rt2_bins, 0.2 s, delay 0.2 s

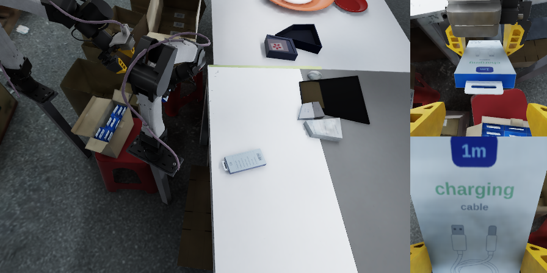R 224 -186 120, -23 71 -67, 95 30 0, 66. L 196 -95 214, 20 -62 -76, -95 -31 0, 66. Camera -275 -604 865, 46 17 -87, 47 -88 7

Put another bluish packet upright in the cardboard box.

0 128 128 128 128 128 128 89 131 120 120 126 128 128 72
